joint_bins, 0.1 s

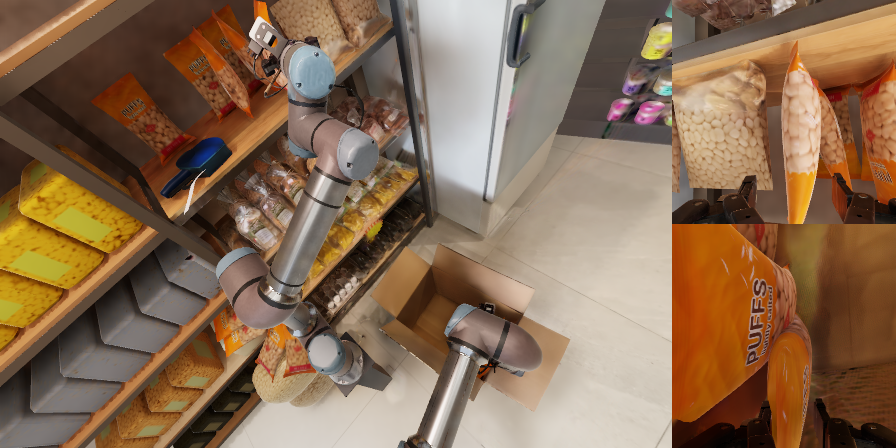R joints 104 0 86 -190 -101 18, 575 -28 227, 29 -13 -95, 8 99 -11, 36. L joints 86 -87 53 -114 -19 -26, 499 613 1533, 34 93 -16, -93 36 6, 64. Camera 158 -98 1805, 18 60 -78, 69 -64 -34

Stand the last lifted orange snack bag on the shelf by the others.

128 128 128 128 128 128 104 128 126 130 125 123 131 185
